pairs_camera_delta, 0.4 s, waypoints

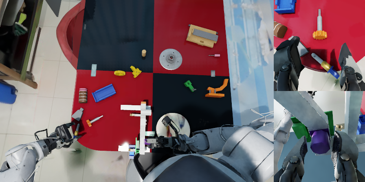R 54 248 854, -100 -3 1, 0 39 92, 40. L -298 194 854, 62 -30 72, 47 88 -3, 59. Camera 994, 0 -22 -97

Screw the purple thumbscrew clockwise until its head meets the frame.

R: rotation rx=+9.0 ry=+0.4 rz=-0.2 grip=+2 | L: position x=+0 y=+0 z=+0 rotation rx=+0.0 ry=+0.0 rz=+0.0 grip=+1
